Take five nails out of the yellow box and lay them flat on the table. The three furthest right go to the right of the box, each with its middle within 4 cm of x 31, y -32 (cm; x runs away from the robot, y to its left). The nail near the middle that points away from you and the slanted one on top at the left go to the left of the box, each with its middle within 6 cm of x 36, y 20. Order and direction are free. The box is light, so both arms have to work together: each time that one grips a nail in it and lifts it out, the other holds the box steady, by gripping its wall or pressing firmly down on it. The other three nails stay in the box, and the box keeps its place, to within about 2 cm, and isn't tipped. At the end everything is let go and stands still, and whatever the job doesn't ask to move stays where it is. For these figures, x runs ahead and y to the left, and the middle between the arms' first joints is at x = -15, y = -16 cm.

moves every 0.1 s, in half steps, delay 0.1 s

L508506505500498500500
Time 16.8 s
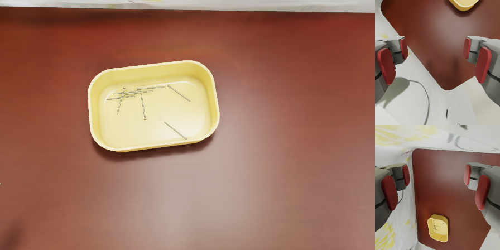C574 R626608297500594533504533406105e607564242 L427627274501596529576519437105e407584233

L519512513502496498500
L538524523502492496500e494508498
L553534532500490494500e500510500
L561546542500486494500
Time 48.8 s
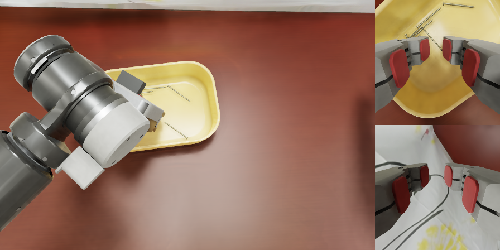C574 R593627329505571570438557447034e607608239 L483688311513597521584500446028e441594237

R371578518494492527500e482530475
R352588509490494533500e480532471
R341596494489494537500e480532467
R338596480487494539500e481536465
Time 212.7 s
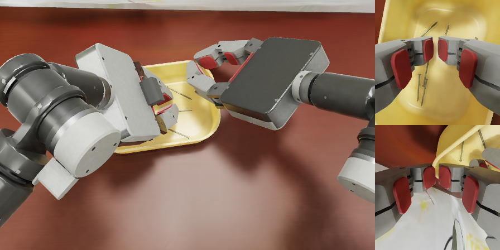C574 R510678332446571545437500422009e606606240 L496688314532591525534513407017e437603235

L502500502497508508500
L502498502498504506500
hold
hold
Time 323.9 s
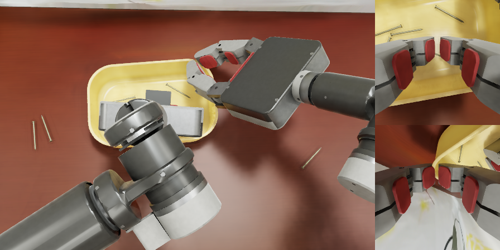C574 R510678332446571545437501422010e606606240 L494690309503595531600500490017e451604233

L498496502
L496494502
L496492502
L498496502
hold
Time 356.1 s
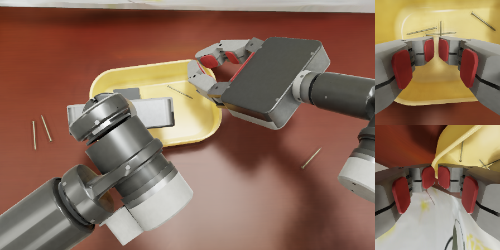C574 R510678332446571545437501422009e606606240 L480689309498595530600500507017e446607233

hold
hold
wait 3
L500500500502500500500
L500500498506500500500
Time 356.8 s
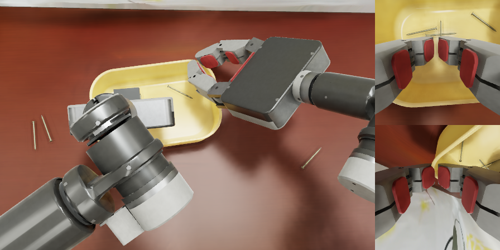C574 R510678332446571545437501422009e606606240 L481689309498595530600500507017e446607232

L500502496506500502500
L500502498508500501500
L502500498508500499500
L502502496506500500500
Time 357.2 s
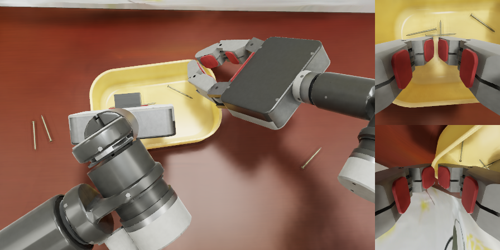C574 R510678332446571545437501422009e606606240 L481689309498593536600500507017e444612231

hold
Le505510492
Le506508494
hold
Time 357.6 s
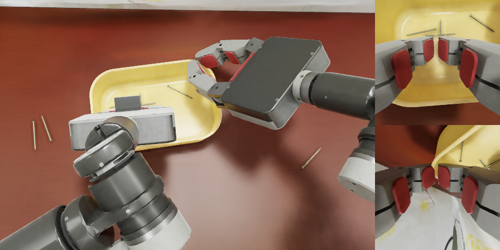C574 R510678332446571545437501422009e606606240 L481689309497593538600500507016e444614229

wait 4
L498500502
L498500504
hold
L498500504
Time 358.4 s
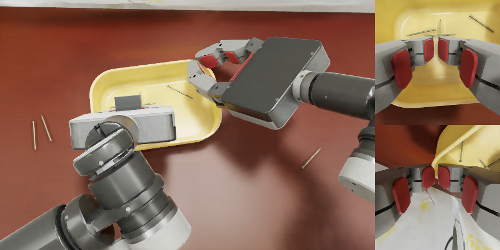C574 R510678332446571545437501422009e606606240 L481689309498593538600500507016e444614229

L498500504
L498500504
L500500504
L500500504e510504495
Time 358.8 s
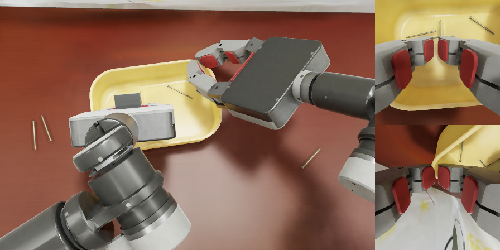C574 R510678332446571545437501422009e606606240 L481689310498593538600500507016e444614229

L498500504e508504495
L500500502
L498500504
L498500504
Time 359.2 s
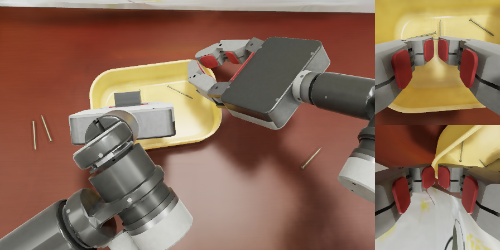C574 R510678332446571545437501422009e606606240 L481689311498593538600500507016e445614229

hold
hold
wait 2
L500500502
L500500504
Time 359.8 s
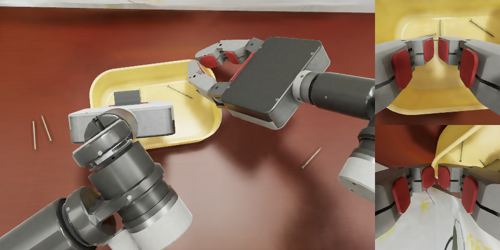C574 R510678332446571545437501422009e606606240 L480689312498593538600500507016e445613229

L500500504
L498500504
L498500502496500500500
L500500500490500501500
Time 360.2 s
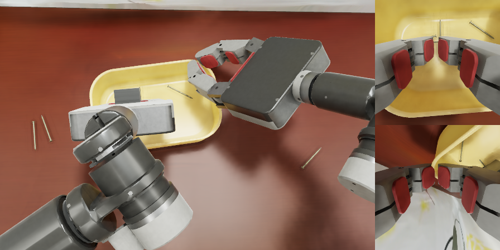C574 R510678332446571545437501422009e606606240 L480689312498593537600500507016e446611230

L500500498488500499500
L500500498488500499500
L500498500494500500500
L500494502
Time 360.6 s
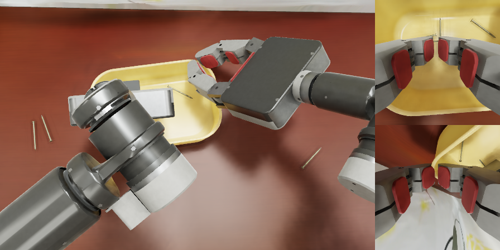C574 R510678332446571545437501422009e606606240 L480689312498596529600500507017e449604233

L500496500e486492507
L500496500e486490507
L496494502
L500494502
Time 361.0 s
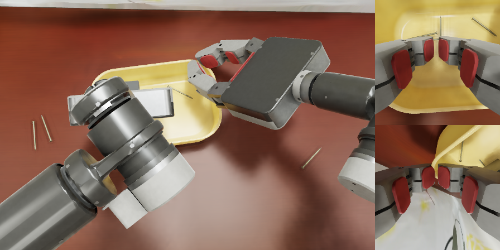C574 R510678332446571545437501422009e606606240 L480689311498596528600500507017e447602234

L500496500
L500494500
L502494500
L502494502502500500500
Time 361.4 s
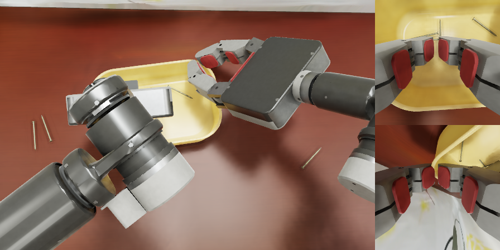C574 R510678332446571545437501422009e606606240 L480689311497596528600501507017e447602234

L500494502
L500494500502500500500
hold
hold
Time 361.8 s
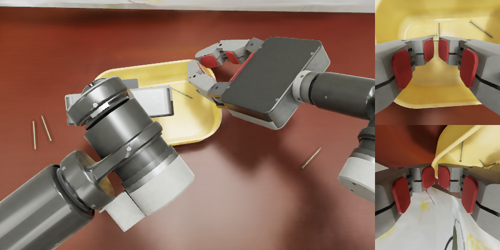C574 R510678332446571545437501422009e606606240 L480687312498596529600500507017e447602234

hold
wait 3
L500498500504500500500
L502498500508498499500
L502498500512498501500
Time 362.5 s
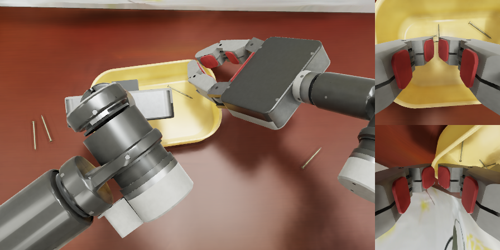C574 R510678332446571545437501422009e606606240 L480686312498595532600500508017e446604234

L502496500514498501500
L504498498514498501500
L504496498514498501500
L504498498514498501500
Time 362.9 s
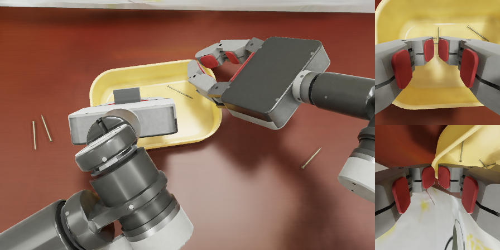C574 R510678332446571545437501422009e606606240 L481686312496591541600500509017e444612230

L502500500516500501500e509550465
L504500498514500501500e513554461
L508502493514498501500
L504500496514498501500
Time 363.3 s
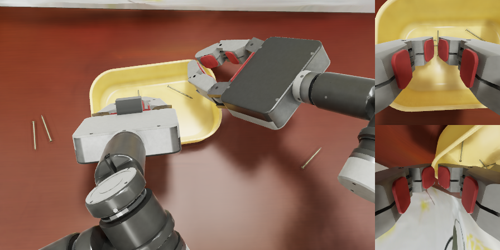C574 R510678332446571545437501422009e606606240 L481685313494586551599501510017e445621224

L504500496514500501500
L504498498512500499500e513538461
L504500498508500499500e521534460
L504502494
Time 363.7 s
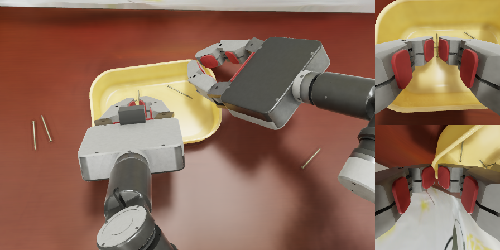C574 R510678332446571545437501422009e606606240 L481685313493580559599502510017e445628219

L500500496
hold
hold
hold
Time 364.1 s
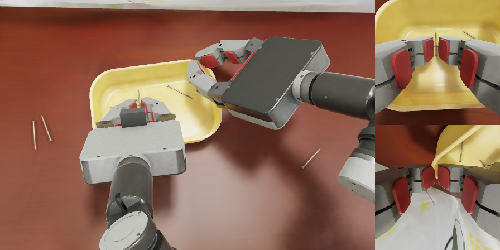C574 R510678332446571545437501422009e606606240 L482685312493580560599501510017e446629217

hold
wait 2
L500502500
L498504500
L498506500
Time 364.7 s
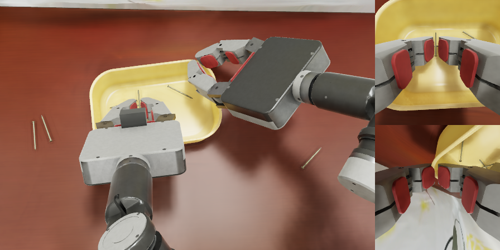C574 R510678332446571545437501422009e606606240 L482685312493580560599501510017e446630216

L500506500e515510483
Le519510481
L502506498
L500506500
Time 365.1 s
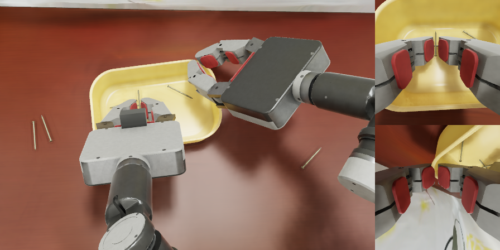C574 R510678332446571545437501422009e606606240 L482686312494580560599500510017e448631214

L500506500
L500504500
L500504500e509506489
L500504500e511506487
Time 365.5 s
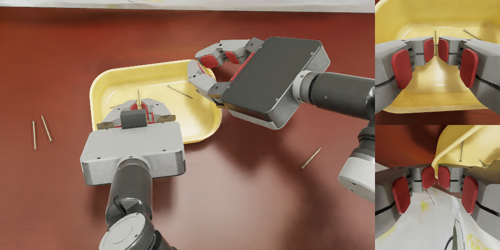C574 R510678332446571545437501422009e606606240 L482687312494580560600500510017e448631214

L502506498
L500506500
L500506500
hold
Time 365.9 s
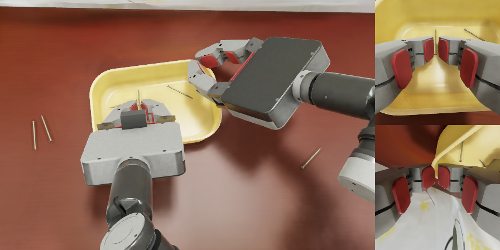C574 R510678332446571545437501422009e606606240 L482688312494580560599500510017e450632212

hold
hold
hold
L498502500
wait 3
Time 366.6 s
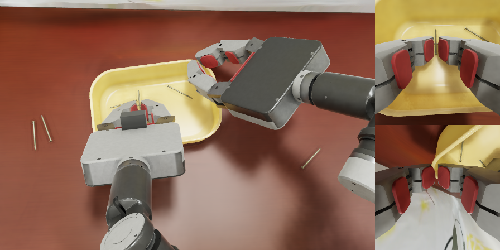C574 R510678332446571545437501422009e606606240 L482688312494580560599500510017e450632212

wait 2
L500502500500500500494
L500502500500500500494
L500502500
L500502500
hold
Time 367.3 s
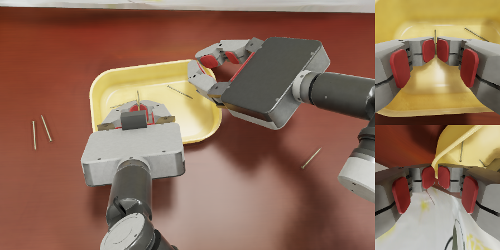C574 R510678332446571545437501422009e606606240 L482689312494580560600500510010e449632212

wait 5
L500500500
L500496502
L500496500
L500496500
L500494500
L500494500
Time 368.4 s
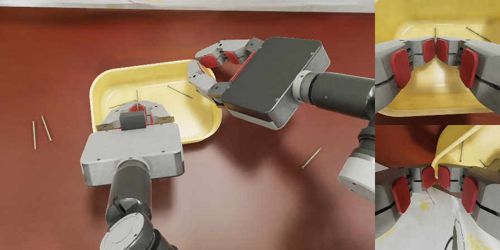C574 R510678332446571545437501422009e606606240 L481689312493580560599501510010e449632212

L502490500
L500484500
L500484502
L502484502
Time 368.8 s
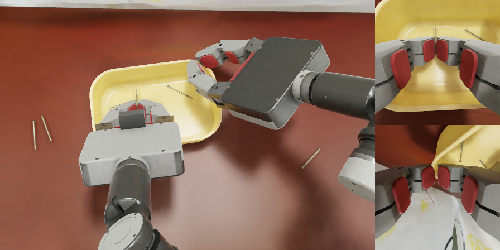C574 R510678332446571545437501422009e606606240 L481686312493580560599501510010e450632213

L502490500
hold
hold
hold
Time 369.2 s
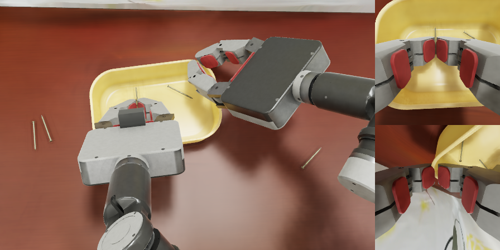C574 R510678332446571545437501422009e606606240 L481685312493580560599501510010e450631213

L500488500
L500476500498500500500
L502454500494500498500
L502436500492500499500
L514440495494506498500
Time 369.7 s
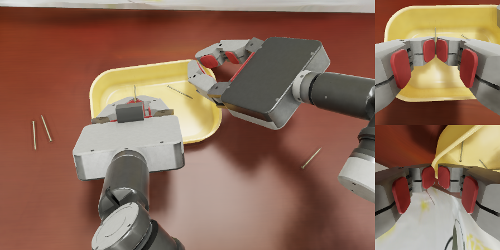C574 R510678332446571545437501422009e606606240 L481678311493582557599501510010e452627217

L523450486494512498500e498464532
L538472475494520500500e488480523
L552488470496530500500
L557498464496532500500
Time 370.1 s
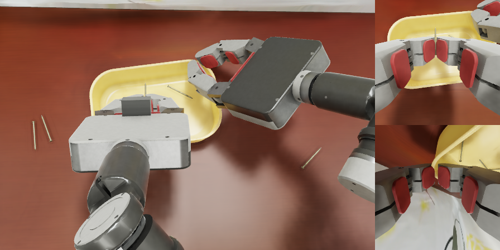C574 R510678332446571545437501422009e606606240 L488669308501585553600501498010e453621222

L557498462496532500500
L561500463498532500500
L562500465498530498500
L579502460504526494500e493514492
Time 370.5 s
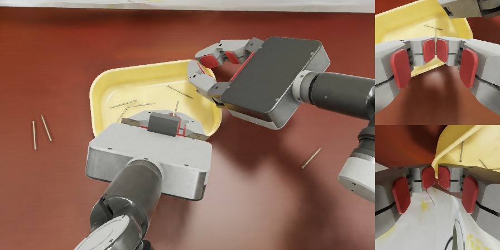C574 R510678332446571545437501422009e606606240 L499669300511586550597501476010e453622222

L595504459511522489500e496530476
L599512458513524489500
L603512460513524489500
L594520467512524493500
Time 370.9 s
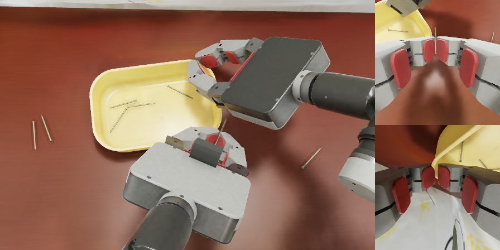C574 R510678332446571545437501422009e606606240 L522670291529580552590496456010e453628216

L588528473510524495500
L585536480508524495500
L581540484508526497500
L575540488508524499500
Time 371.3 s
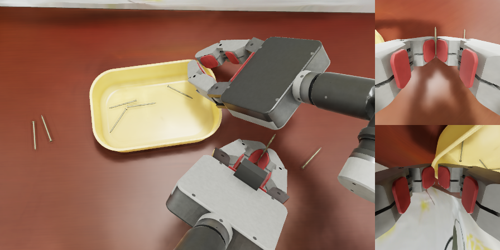C574 R510678332446571545437501422009e606606240 L540674287541575552580497441010e457634207

L572540491506524500500
L558534498506518500500
L542528505506512498500e515502487
L535522509504510498500e517502485
